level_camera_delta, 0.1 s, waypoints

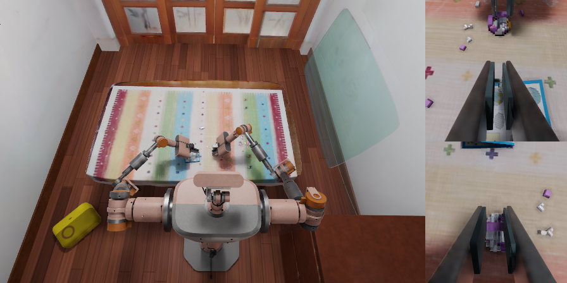R 31 1381 665, -51 86 -7, -10 2 99, 14. L -85 1367 663, 76 65 5, 6 0 -100, 6. Camera 1425, 1 88 47, 100 -2 0

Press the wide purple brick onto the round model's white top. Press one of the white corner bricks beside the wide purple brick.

R502500500500500500496 L500501500500500502495
